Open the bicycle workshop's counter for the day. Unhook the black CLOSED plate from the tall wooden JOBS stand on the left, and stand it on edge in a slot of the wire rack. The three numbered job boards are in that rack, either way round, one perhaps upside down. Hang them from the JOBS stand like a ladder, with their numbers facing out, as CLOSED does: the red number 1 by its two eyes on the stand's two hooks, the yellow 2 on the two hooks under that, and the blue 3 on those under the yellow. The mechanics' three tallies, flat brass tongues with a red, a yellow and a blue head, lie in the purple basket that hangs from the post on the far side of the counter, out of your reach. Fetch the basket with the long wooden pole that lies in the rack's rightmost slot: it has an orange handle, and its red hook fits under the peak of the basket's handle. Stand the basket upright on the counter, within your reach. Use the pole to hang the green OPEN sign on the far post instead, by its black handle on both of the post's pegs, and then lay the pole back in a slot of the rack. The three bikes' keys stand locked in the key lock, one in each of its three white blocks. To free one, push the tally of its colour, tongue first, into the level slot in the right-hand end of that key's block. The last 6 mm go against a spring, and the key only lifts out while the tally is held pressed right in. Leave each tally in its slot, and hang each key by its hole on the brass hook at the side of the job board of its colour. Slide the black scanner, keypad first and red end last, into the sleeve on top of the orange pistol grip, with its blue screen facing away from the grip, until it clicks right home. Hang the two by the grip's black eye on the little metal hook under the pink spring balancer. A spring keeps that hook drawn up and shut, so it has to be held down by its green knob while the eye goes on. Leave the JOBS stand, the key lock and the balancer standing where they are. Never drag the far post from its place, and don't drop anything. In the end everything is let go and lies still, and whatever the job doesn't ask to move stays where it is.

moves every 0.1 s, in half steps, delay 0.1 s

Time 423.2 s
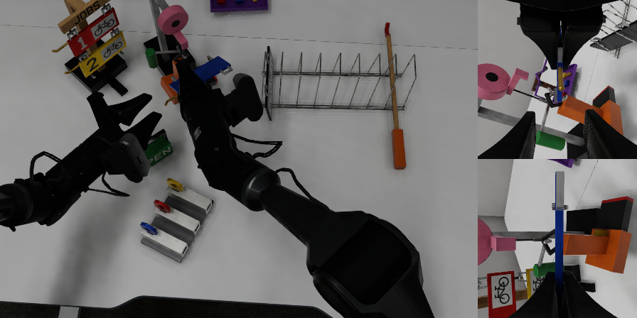C566 R481694369477547585528587460005 L464694358562515577529587460034

hold
hold
L514502519502502500500
L530506537
L542508552502504498494
L546508557500502498494
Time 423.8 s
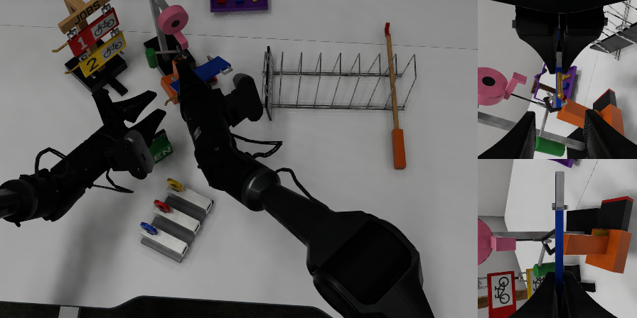C566 R481694369477547585528587460005 L467695361563515577528587460033

L542508556500502498490
L542508554500500498493
L526506537
L514504521
L505502511
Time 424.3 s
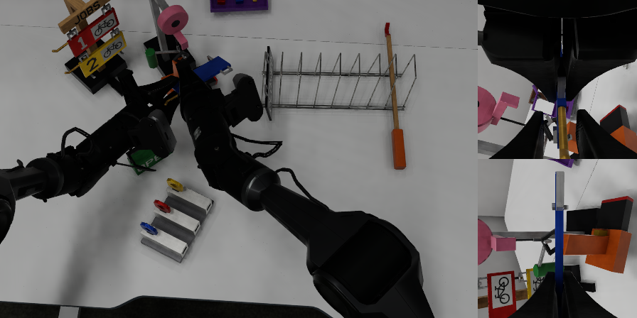C566 R481694369477547585528587460005 L475696369563515576527587460023

L503500508
L503500508500500498477
L503500508500500498477
L503500506500500498490
L500500504500500500495
